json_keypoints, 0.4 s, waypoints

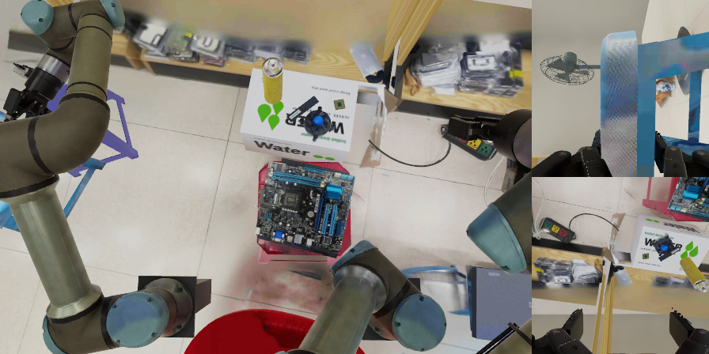R 377 -367 866, 49 0 -87, 1 100 0, 87. L 457 685 601, -89 45 0, 0 0 -100, 51. Camera 142 -13 1524, 20 4 -98, 0 -100 -4
{"right": {"points": [318.0, -366.4, 970.7, 376.9, -420.1, 866.2, 377.5, -313.0, 866.4]}, "left": {"points": [564.5, 631.6, 601.2, 457.1, 685.3, 565.9, 457.4, 685.5, 637.0]}}

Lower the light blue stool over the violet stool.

{"left": {"points": [642.3, 586.7, 577.7, 569.7, 682.3, 563.0, 569.7, 682.1, 593.9]}}
